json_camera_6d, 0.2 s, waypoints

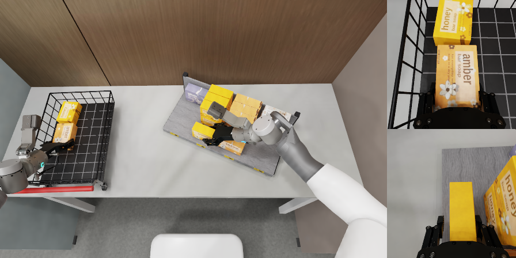R 57 20 894, -62 5 78, 44 -80 40, 48. L -488 47 888, 1 -31 95, 100 -3 -2, 60. Camera 879, -3 -45 -89
{"right": {"position": [0.057, 0.020, 0.894], "rotation": [-0.650, -0.593, -0.475, 0.441, -0.803, 0.400], "gripper": 0.048}, "left": {"position": [-0.488, 0.047, 0.888], "rotation": [-0.038, -0.951, -0.307, 0.999, -0.034, -0.020], "gripper": 0.060}}

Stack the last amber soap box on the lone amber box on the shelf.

{"right": {"position": [0.057, 0.010, 0.875], "rotation": [-0.651, -0.592, -0.475, 0.442, -0.804, 0.397], "gripper": 0.050}, "left": {"position": [-0.488, 0.042, 0.879], "rotation": [-0.038, -0.951, -0.307, 0.999, -0.034, -0.020], "gripper": 0.019}}
